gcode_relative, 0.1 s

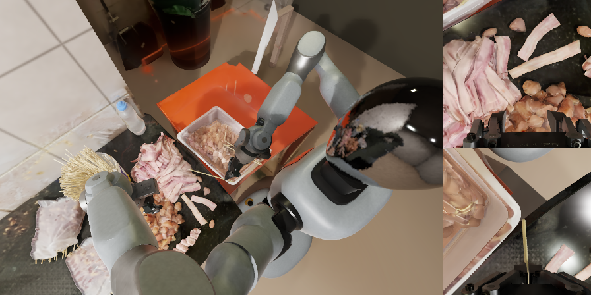R 236 148 104, 3 41 -91, -80 55 23, 3. L 300 413 216, 1 -18 -98, -94 33 -7, 49. Camera 54 314 1003, 32 -25 -92, -61 -79 0

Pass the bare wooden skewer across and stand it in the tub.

T1 G91 G1 X0.0 Y0.0 Z0.0 A0.0 B0.0 C0.0 S0.0
T2 G91 G1 X7.7 Y-26.9 Z8.1 A0.9 B0.1 C-3.4 S50.0
